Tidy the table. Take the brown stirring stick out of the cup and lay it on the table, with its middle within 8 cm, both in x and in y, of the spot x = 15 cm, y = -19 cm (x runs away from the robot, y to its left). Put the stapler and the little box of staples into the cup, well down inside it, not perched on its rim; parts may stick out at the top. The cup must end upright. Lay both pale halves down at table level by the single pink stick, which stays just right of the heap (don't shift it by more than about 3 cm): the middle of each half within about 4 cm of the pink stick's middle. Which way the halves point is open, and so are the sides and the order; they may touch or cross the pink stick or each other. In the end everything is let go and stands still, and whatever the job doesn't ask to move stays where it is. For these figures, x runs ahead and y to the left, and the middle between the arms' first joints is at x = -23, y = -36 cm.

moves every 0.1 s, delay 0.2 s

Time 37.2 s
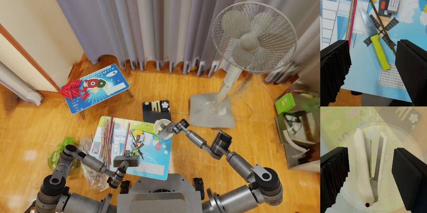C566 R497860362474592530575500566047e571762301 L446833312499589545600500503048e380756302

R502472499
R502472499
R502473500
R503473499
R504472498
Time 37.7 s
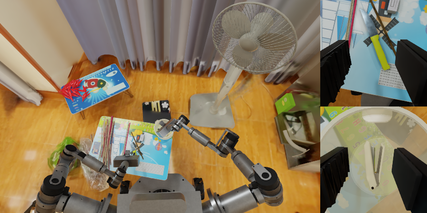C566 R498846362474592530575499566047e579763303 L446833312499589545600500503048e380756302

R516471494500500501525
R527469490500500501525
R535470487e536507493
R539468486e538506492
R541468485
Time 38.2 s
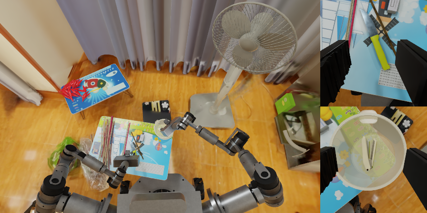C566 R507829359473591530575500567072e591764305 L446833312499589545600500503048e380756302

R540468486
R540469486
R540469485
R532475489
R523482493
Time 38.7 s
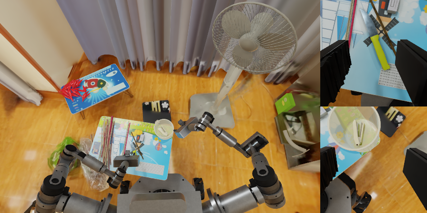C566 R531810350473591530575500566072e612764302 L446833312499589545600500503048e380756302

R511491496
R503499499
hold
hold
hold
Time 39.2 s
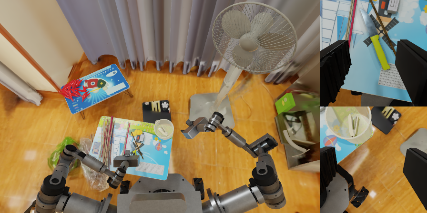C566 R537805349474591531575499566072e619762302 L446833312499589545600500503048e381756302

L502503502e501500500
L507510507500502500500e503501500
L512518515500504500500e505501500
L516524522500505500500e508502500
L517529528501506500500e510503499
L517531533502507500500e511503498
L516530537502507501500e512504498
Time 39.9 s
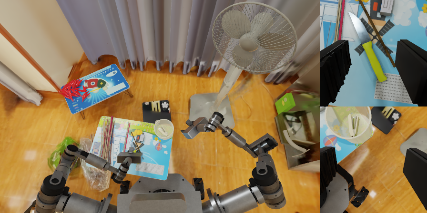C566 R538806349474591531575499566072e619762302 L451843320502589545600499496048e383757302

L515528539502507500500e512503498
L512525538502507500500e511502499
L507521536503507500500e510502498
L505515531503506500500e507502498
L503510523502504500500e507502499
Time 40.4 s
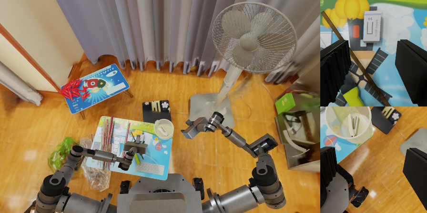C566 R538806349474591531575499566072e619762302 L460859342510587547598499480048e389758301

L502506514e504501499
L500502505e502500500
hold
hold
hold
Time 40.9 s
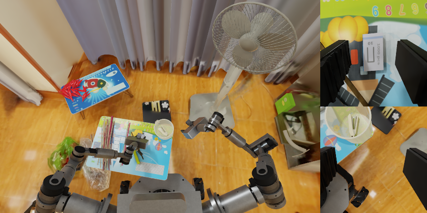C566 R538806349474591531575499566072e619762302 L460862349512586549597500476048e391759301

hold
L500504503500501501500
L501509506500502501500
L502511507500502500500
L502511506500502500500
L501510506
L502510506500502500500
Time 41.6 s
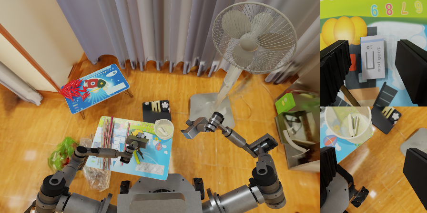C566 R538806349474591531575499566072e619762302 L461866351513587548597500474048e394759300

L501506503500502500474
L500501501500500501474
L500500500500500500492
L500500500500500500495
hold
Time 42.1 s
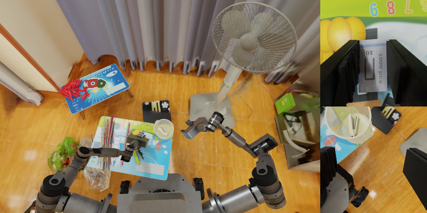C566 R538806349474591531575499566072e619762302 L461869353513587548596501472026e396760300

L501500500500500500495
L500486500500500500506
L500471500
L514461503501503499500
L524456506502505499500
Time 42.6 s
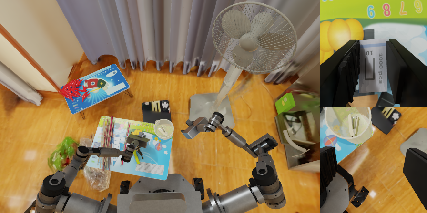C566 R538806349474591531575499566072e619762302 L462865352513587548596501472026e395758301

L530455506502505499500
L533455506502505499500
L534455506502506498500
L533456507503506498500
L526466505502505499500
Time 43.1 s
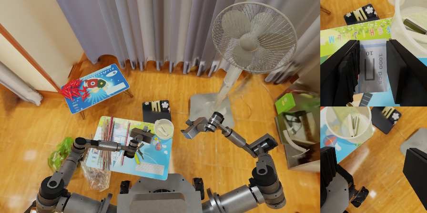C566 R538806349474591531575499566072e619762302 L475842356519585549593501464026e395749310

L520474503501504500500
L509487502
L503497501
hold
hold
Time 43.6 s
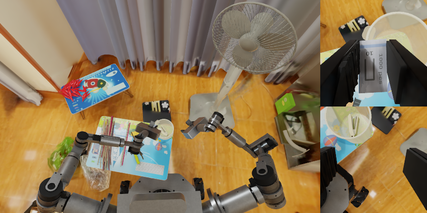C566 R538806349474591531575499566072e619762302 L485827359523583550591500458026e400743315

hold
L505506499e505500499
L517519498500503499500e520498499
L529528499501505499500e534495497
L533526505503505500500e542494494
L532517509503506499500e538494493
L521508509503504499500e525495495
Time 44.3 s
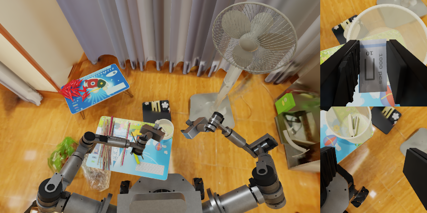C566 R538806349474591531575499566072e619762302 L494837358527583549588500453026e409742314

L508502503e510498498
hold
hold
hold
hold
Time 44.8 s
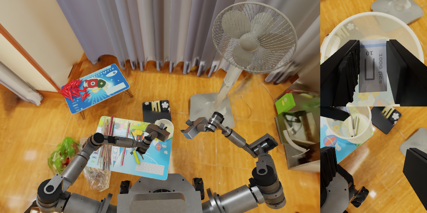C566 R538806349474591531575499566072e619762302 L501840360530581550586500449026e419741313

L501505502
L502510504
L502511504
L501512504
L501512503
L501512502
L501513502
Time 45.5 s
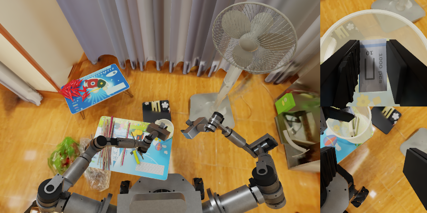C566 R538806349474591531575499566072e619762302 L502845363530581551586500449026e422743310

L501513501
L501512501
L502512501
L502513501
L501513501
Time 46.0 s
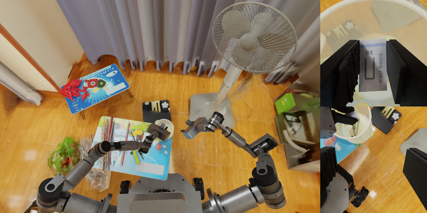C566 R538806349474591531575499566072e619762302 L503852364530581551586500449026e428748302

L501512501
L501512501
L501507500500500500514
L502501500500500500510e506498497
hold
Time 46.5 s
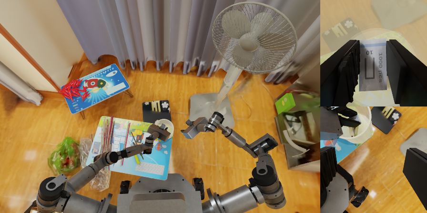C566 R538806349474591531575499566072e619762302 L503858365530581550586500449031e435753293

hold
hold
L499489498
L498479496
L500467497e470473546
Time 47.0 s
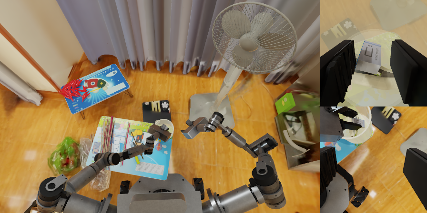C566 R538806349474591531575499566072e619762302 L504858363529582550586501449037e435750296

L498468498
L495473496
L494474496
L490475492
L487475489
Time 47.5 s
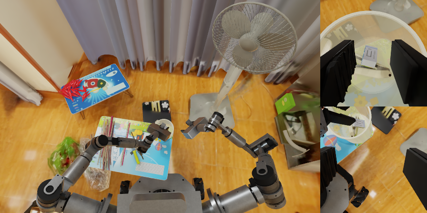C566 R538806349474591531575499566072e619762302 L503841362531581551586500448037e421739313

L479471481500500501536
L471468474500500501536
L474476477499500501511
L479483482
L486495490
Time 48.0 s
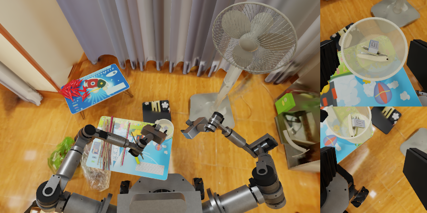C566 R538806349474591531575499566072e619762302 L495825353531580551585500448073e410731321

L493504496
L494506497
L495506498
L495506498
L494506497
L497504498
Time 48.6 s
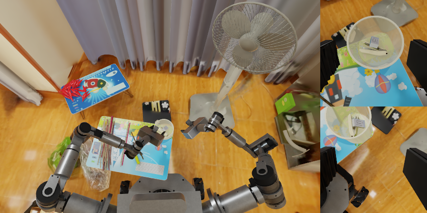C566 R538806349474591531575499566072e619762302 L492821349532580551585500448073e405728322

L498502499
hold
hold
hold
hold
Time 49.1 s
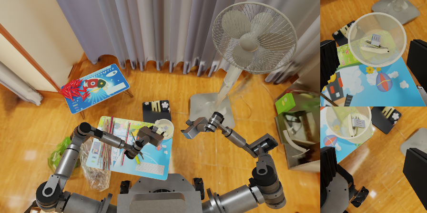C566 R538806349474591531575499566072e619762302 L491822349530581551586500448073e405728322

hold
hold
hold
hold
hold
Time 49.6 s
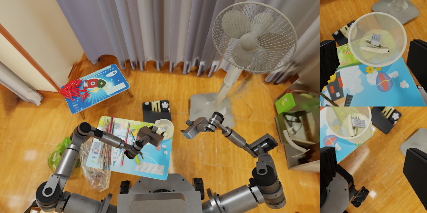C566 R538806349474591531575499566072e619762302 L491822349530581551586500448073e405728322

hold
hold
hold
hold
hold
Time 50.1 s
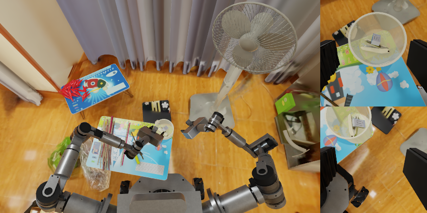C566 R538806349474591531575499566072e619762302 L491822349530581551586500448073e405728322

done
